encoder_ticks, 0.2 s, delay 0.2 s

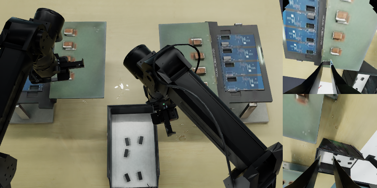R joints 40 116 119 -91 4 117, 309 -69 167, 5 -3 -100, -98 -22 -4, 29. L joints -15 118 123 -87 -4 -23, 400 200 172, 15 4 -99, 13 -99 -2, 19. Camera 2 -23 958, 41 0 -91, -2 -100 -1
2500,3365,3397,1014,2097,3374,29,1872,3388,3450,1053,2004,1785,19

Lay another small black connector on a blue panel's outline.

2604,3383,3318,1058,2086,3760,30,1982,3574,3704,993,2034,1972,7
